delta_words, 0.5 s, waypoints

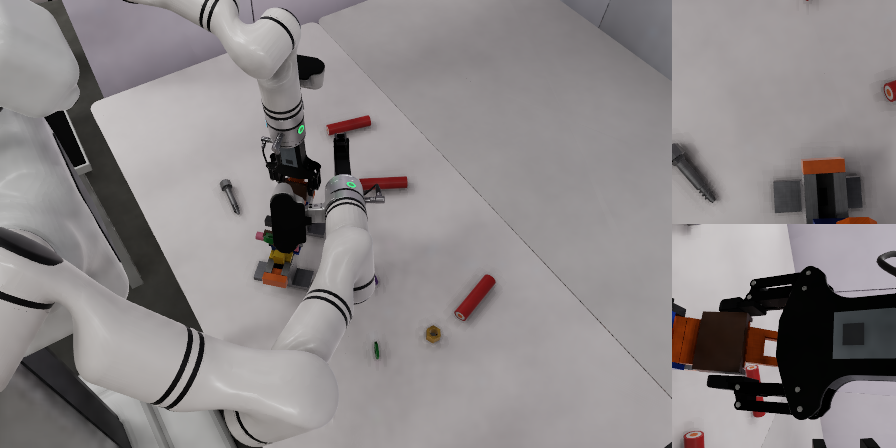R 4 729 667, -3 36 93, -1 -93 36, 28. L -72 802 646, 4 100 7, 96 -2 -28, 48. Camera 935, 0 82 57, 100 0 0

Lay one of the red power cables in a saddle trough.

R right 0 tipaway 0 close 1 L left 1 up 22 near 1 tipaway 0 close 1
